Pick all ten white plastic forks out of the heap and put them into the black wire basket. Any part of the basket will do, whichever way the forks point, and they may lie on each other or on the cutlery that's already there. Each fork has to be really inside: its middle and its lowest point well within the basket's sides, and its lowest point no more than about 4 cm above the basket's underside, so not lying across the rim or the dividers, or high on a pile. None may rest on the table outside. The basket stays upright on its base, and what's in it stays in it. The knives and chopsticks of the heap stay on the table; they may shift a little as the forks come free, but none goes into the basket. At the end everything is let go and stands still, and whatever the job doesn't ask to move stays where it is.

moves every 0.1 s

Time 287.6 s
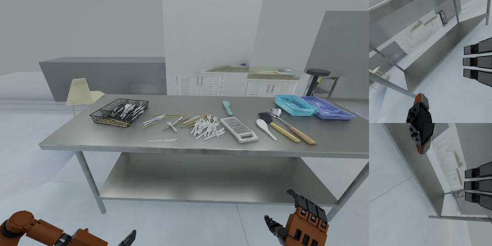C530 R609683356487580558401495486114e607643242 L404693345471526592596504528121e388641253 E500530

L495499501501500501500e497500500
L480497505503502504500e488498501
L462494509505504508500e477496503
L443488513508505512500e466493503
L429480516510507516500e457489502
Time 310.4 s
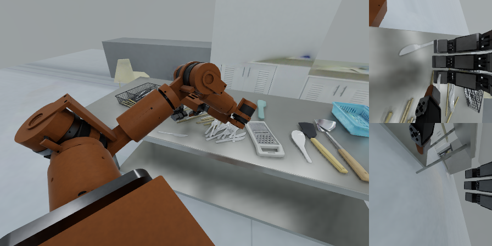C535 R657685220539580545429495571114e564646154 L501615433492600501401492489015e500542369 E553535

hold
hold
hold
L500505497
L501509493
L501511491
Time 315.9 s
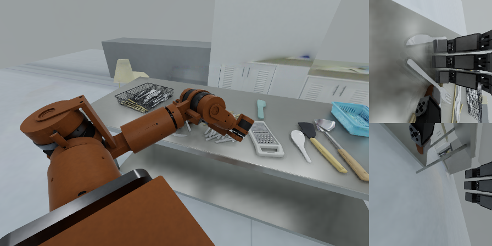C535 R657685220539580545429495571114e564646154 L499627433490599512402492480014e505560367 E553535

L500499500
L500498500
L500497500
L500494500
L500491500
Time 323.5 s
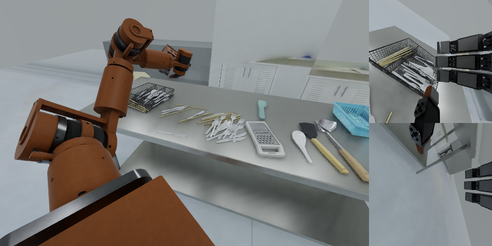C535 R657685220539580545429495571114e564646154 L478584510455589492423465553026e449530394 E553535

L610475470517500491500e573511489
L620494453515502489500e577520484
L621515435511503487500e578529477
L615535420507504486500e574537471
L600549410504503486500e567543466
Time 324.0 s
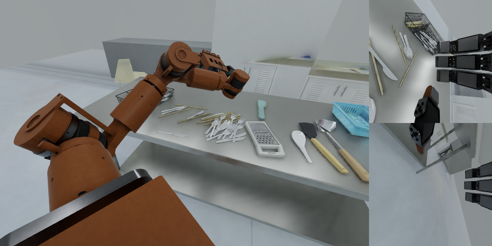C535 R657685220539580545429495571114e564646154 L539589477478597513417474550025e487543383 E553535

L581557405501502487500e557545462
L562559408499502488500e546542462
L544553419497501491500e534537465
L528541436497500494500e523529472
L514525461498500497500e513517483
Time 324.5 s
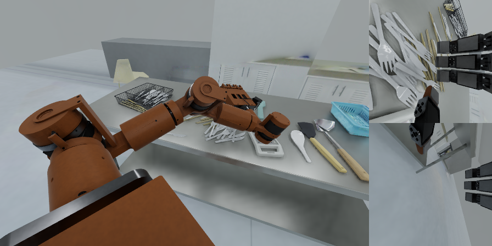C535 R657685220539580545429495571114e564646154 L564616436496599510415491552025e507562366 E553535

L505510485e504506494
L501502498
hold
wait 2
L497504503
L494509505500500501500
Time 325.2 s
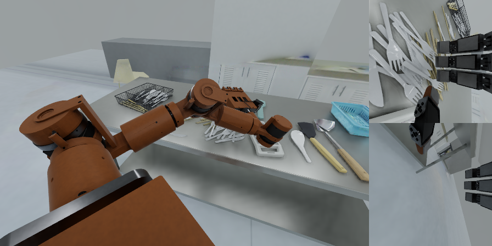C535 R657685220539580545429495571114e564646154 L564617435496599510414492551025e507564365 E553535

L493511506501499502500
L494512506
L495509505
L498509502
L499512501
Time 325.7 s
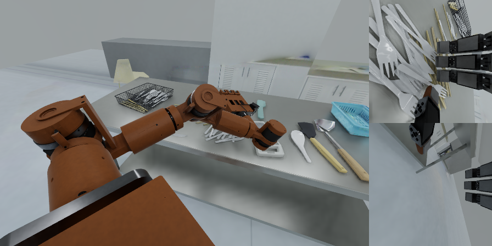C535 R657685220539580545429495571114e564646154 L562623437495599510414490550025e507568366 E553535

L500509500
L500505500
L500503500500500501494
L500502500500500501494e497507503
L500502499500500500496e497506504
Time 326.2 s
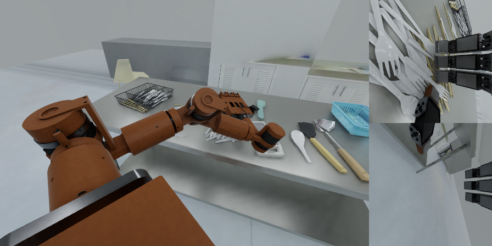C535 R657685220539580545429495571114e564646154 L562625437494599511414489551016e507571365 E553535

L500501501500500499494
L500501500
L500499500
L500498500
L500497500
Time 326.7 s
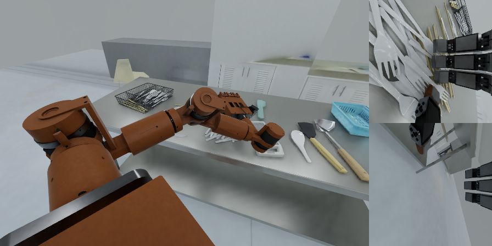C535 R657685220539580545429495571114e564646154 L562625437494599511414490551013e506571366 E553535

L500494500
L500491500
L500488500
L500486500
L500486500
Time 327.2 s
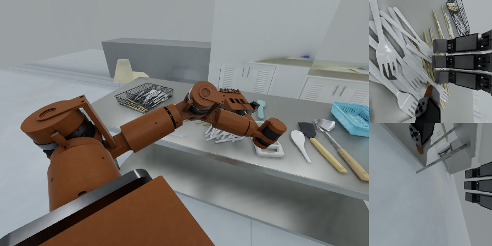C535 R657685220539580545429495571114e564646154 L562620437494599511414490551013e506567367 E553535

L500486501
L500486501
L500486500
L500489500
L500495500
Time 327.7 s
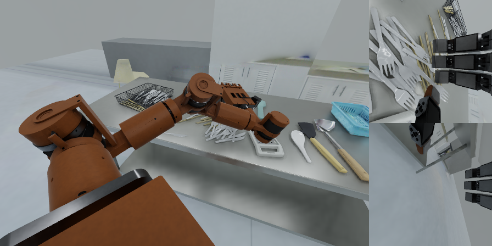C535 R657685220539580545429495571114e564646154 L562613438495599511414490551013e505561369 E553535

hold
hold
hold
L497497505500500501500e498498503
L488490521499499504500e492492510
L476479541498498506500e483484519
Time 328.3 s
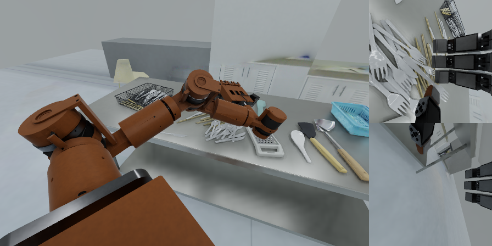C535 R657685220539580545429495571114e564646154 L559611443490599509415487550013e501559372 E553535

L464470558497497508500e473477528
L449463569496496511500e463473532
L433459577494496512500e452469535
L419461578491496512500e442468536
L408465574489497511500e433471533
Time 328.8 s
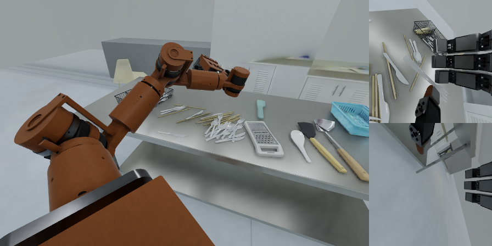C535 R657685220539580545429495571114e564646154 L530593478470595498415474547013e482545388 E553535

L400473567488499511500e427476528
L397483558487500510500e425484522
L400496547487502508500e425493516
L407508536487504506500e428501511
L418518526487505505500e434509506
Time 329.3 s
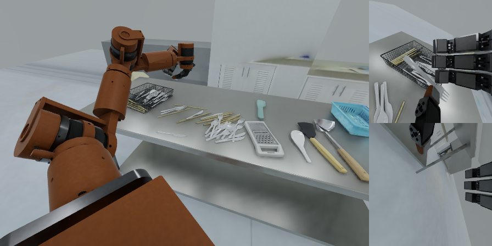C535 R657686220539580545429495571114e564646154 L478586506451584478423469556013e443538399 E553535

L432525517489506503500e443514502
L449528511491507501500e452516499
L463526507493506500500e463517498
L475522503495505500500e474514498
L487514501497503500500e485509498
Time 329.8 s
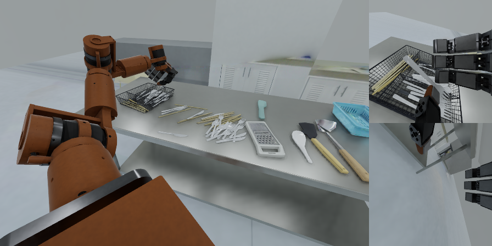C535 R657686220539580545429495571114e564646154 L451600512444578471432476569013e420546399 E553535

L496506500e495504499
hold
hold
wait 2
L501506500
L502512500
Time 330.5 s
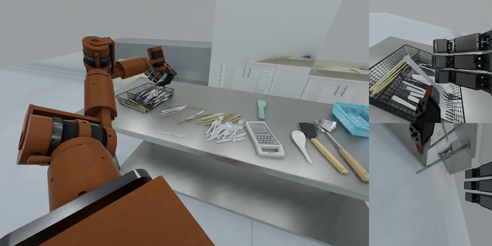C535 R657686220539580545429495571114e564646154 L451601512444578472432476569013e419547399 E553535

L501514500
L501514499500499500500
L502512499
L501513499
L501511500
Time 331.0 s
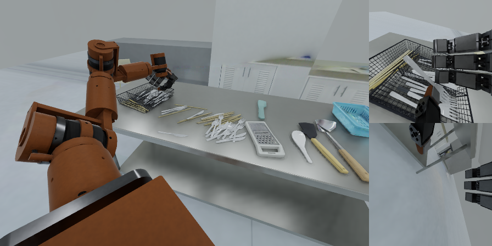C535 R657686220539580545429495571114e564646154 L452609512444578471431476569013e421550399 E553535

L501509500
L501506500
L500502500500499499513
L500500500500499499513
hold
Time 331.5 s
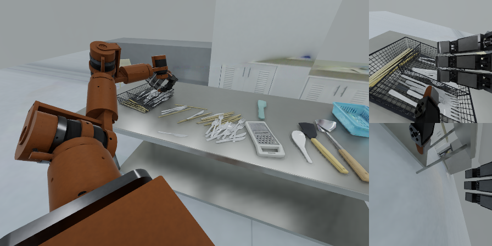C535 R657686220539580545429495571114e564646154 L452611512445578471431477568026e421551400 E553535

hold
hold
hold
L500494500
L500488500
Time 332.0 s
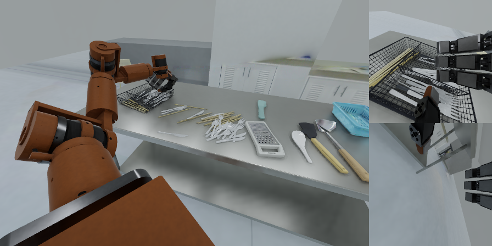C535 R657686220539580545429495571114e564646154 L452610512445578471431477569025e421550400 E553535

L500487500
L500486500
L500486500
L500489500
L500495500
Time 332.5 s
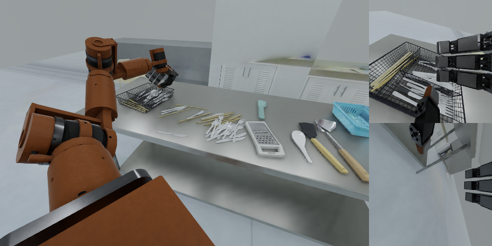C535 R657686220539580545429495571114e564646154 L453603512445578471431477569025e421548399 E553535

hold
hold
hold
L503499499e503498500
L513494496502498500500e511493501
L526488492504496500500e524487502
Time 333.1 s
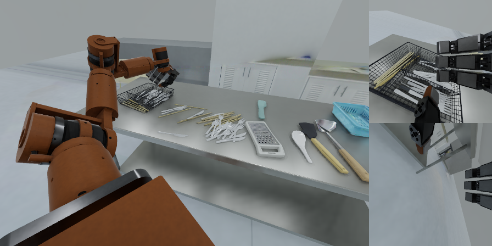C535 R657686220539580545429495571114e564646154 L456601511446579471429476566025e425545399 E553535

L538485487505495500500e536483501
L554485481507494499500e548482499
L567488474510494498500e559485497
L577494466512495497500e566489492
L584501458513497496500e572496487
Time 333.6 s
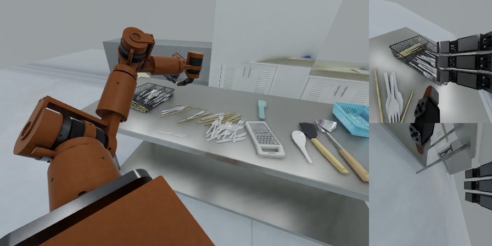C535 R657686220539580545429495571114e564646154 L490595497454586480421470554025e453538396 E553535

L590509449515500495500e575503481
L588518441515502493500e573511475
L585523435514504493500e570517470
L576526433513506493500e562522468
L564526435512507492500e552523468
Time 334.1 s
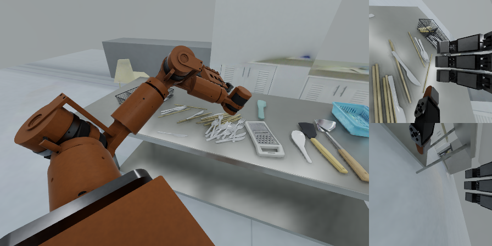C535 R657685220539580545429495571114e564646154 L533606465468595506419469550025e488545383 E553535

L548524443509506493500e540522471
L535519455506505495500e529518476
L520511473504503497500e517511485
L507505489e506505494
L502502498
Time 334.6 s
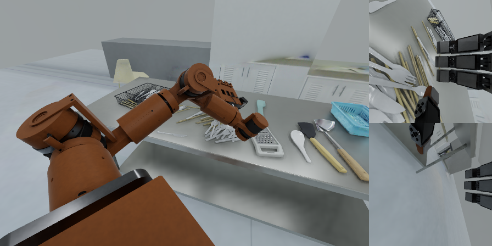C535 R657685220539580545429495571114e564646154 L546613448475596515420471553025e500552374 E553535

L500500500
hold
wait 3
L500506500
L500512501
L500514501
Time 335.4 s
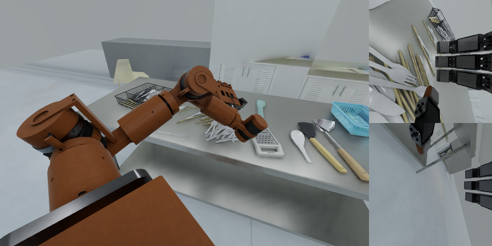C535 R657685220539580545429495571114e564646154 L546616448475596515420471552025e500554374 E553535

L499515501499499500500
L499514501
L499511501
L500511500
L500513500
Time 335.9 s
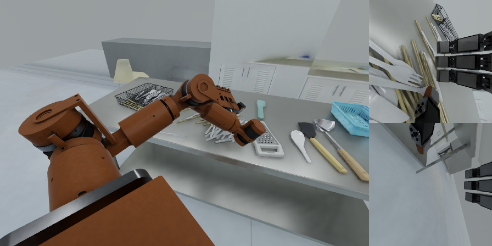C535 R657685220539580545429495571114e564646154 L545622449475596514419471552025e501559373 E553535

L500511500
L500507500
L500506499
L501505505
L503503511
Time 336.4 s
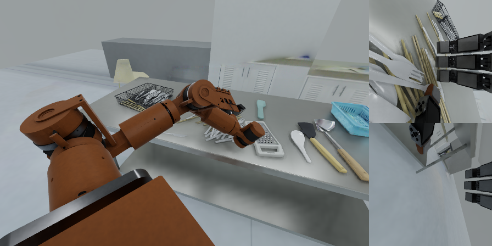C535 R657685220539580545429495571114e564646154 L546624450476596515419472552025e501563373 E553535

L504502513
L504503513
L503503513
L503503513
L504503512
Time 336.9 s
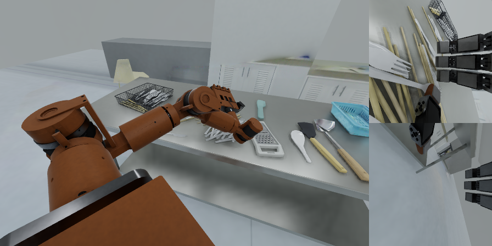C535 R657685220539580545429495571114e564646154 L548625458476596516419471551025e501567373 E553535

L503502508
L501502502
hold
L500495500
L500489500
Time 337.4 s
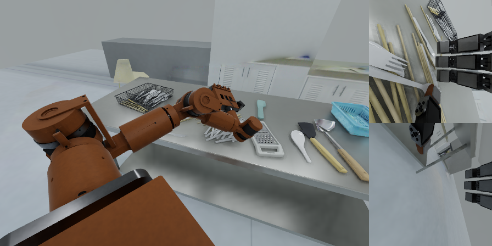C535 R657686220539580545429495571114e564646154 L548624459475596515420471552025e501568373 E553535

L500491500
L502496494500497497500
L503499488499495494500
L504498487499495493500
L502499492500497496500
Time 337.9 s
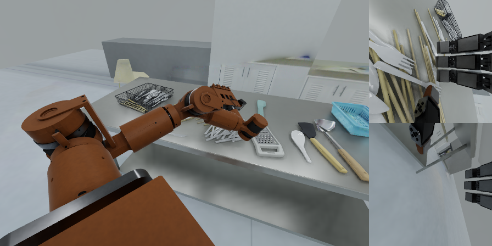C535 R657686220539580545429495571114e564646154 L549623455481597513415477547025e502567371 E553535

L502500491499498496500
L503500488499496495500
L504500487499495494500
L502500491499498496500
L502500492499498497500
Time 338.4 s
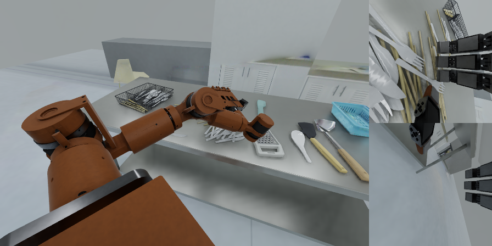C535 R657686220539580545429495571114e564646154 L551623450488599510411485543025e504568368 E553535

L503501490499497496500
L502500490499497495500
L502500491499497496500
L502500493500497497500
L501494497
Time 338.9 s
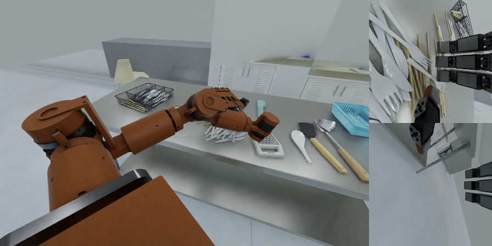C535 R657686220539580545429495571114e564646154 L552622446495599509408492538025e506568367 E553535

L500488499
L500486500
L500486501e495491507
L500486500e495492507
L500491500
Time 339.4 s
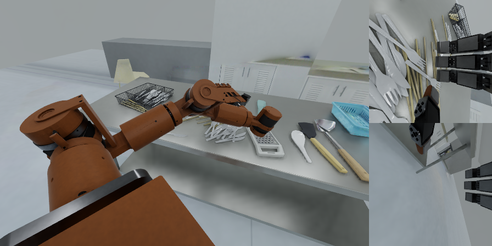C535 R657686220539580545429495571114e564646154 L552615446495600509408492538025e505564368 E553535

L500497500
hold
hold
hold
L498505501
L495510503499500500500
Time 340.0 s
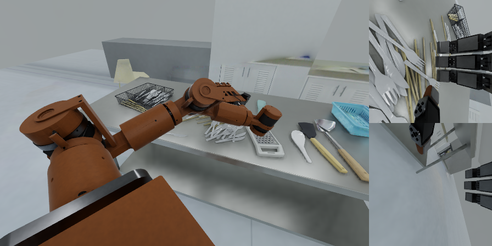C535 R657686220539580545429495571114e564646154 L552615446495599509408492538025e505563369 E553535

L493513503498500500500
L494512503
L494512503499499499500
L494513503
L494512503498499500500
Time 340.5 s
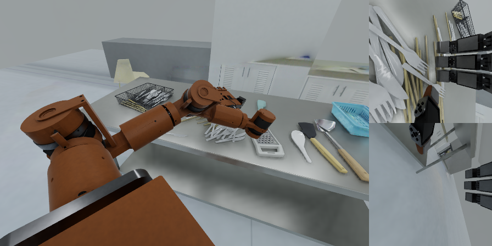C535 R657686220539580545429495571114e564646154 L548622447496600506407494537025e503566371 E553535

L497512501
L499513500
L499509500
L500505500
L500503501500500500494
